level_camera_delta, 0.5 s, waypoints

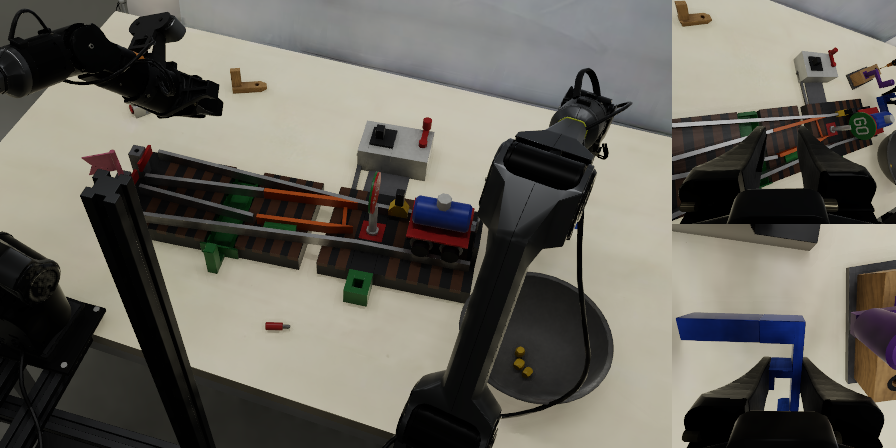R 323 897 732, 2 100 4, 15 -4 99, 24. L -184 741 808, 57 72 38, 81 -44 -39, 28. Camera 960, 0 78 63, 100 0 0

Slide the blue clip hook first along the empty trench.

R352397414518554542476 L536493478568529502505
